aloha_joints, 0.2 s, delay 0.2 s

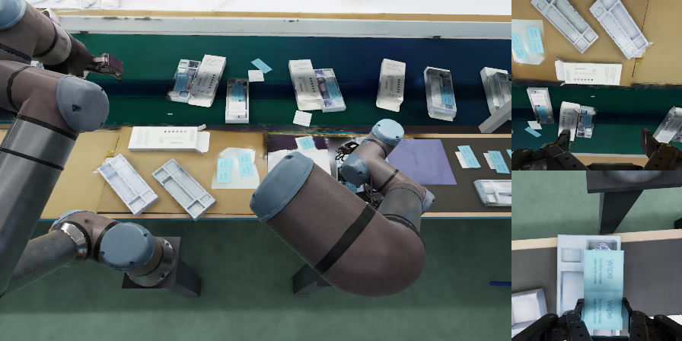R joints 45 -114 152 -128 -90 -39, 258 -374 54, 0 0 -100, 8 100 0, 50. L joints 73 -127 111 -103 -81 -16, 375 367 436, 50 0 -86, -2 100 -1, 88. Camera -175 -5 930, 49 -3 -87, -1 -100 2
[1.268, -2.212, 1.945, -1.803, -1.419, -0.283, 1.00, 0.789, -1.994, 2.660, -2.226, -1.576, -0.689, 0.57]

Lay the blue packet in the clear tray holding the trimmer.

[1.268, -2.212, 1.945, -1.803, -1.419, -0.283, 1.00, 0.790, -1.945, 2.681, -2.296, -1.576, -0.687, 0.44]
